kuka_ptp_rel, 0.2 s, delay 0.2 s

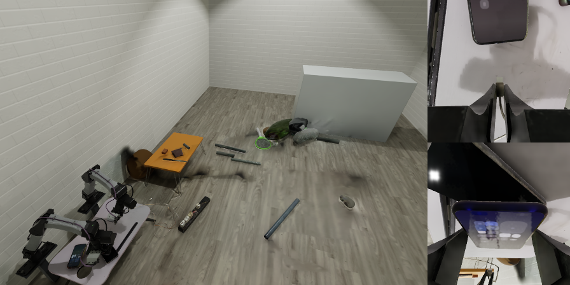R joints 17 125 100 -68 -8 90, 370 -51 316, -9 12 -99, -95 -31 5, 82. L joints -10 120 98 -71 38 62, 351 86 354, -15 -60 -79, -92 -21 34, 9. Camera 1237 -589 1611, -23 79 -56, 96 28 0

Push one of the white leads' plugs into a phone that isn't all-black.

R: PTP_REL {A1 0.05, A2 0.01, A3 -0.12, A4 0.10, A5 0.13, A6 0.35}
R: GRIP(66.4)
L: PTP_REL {A1 0.02, A2 -0.15, A3 -0.17, A4 0.19, A5 0.08, A6 -0.06}
L: GRIP(0.0)
